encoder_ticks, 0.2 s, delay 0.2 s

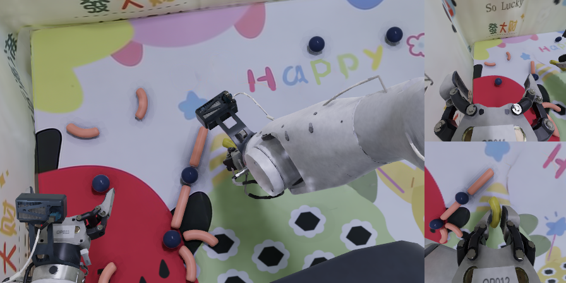R joints 30 -93 -67 -108 73 17 -4, 409 -43 74, 37 19 -91, 46 -89 0, 18. L joints 136 -76 -92 -135 79 -1 -15, 356 248 183, 95 -14 -26, -15 -99 -2, 126. Camera 116 50 1042, 31 -5 -95, -15 -99 0
2388,987,1291,817,2882,2240,2004,18,3600,1183,1007,509,2942,2041,1881,126

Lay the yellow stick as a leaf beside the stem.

2397,945,1270,810,2724,2141,2024,4,3600,1183,1007,509,2942,2041,1881,126
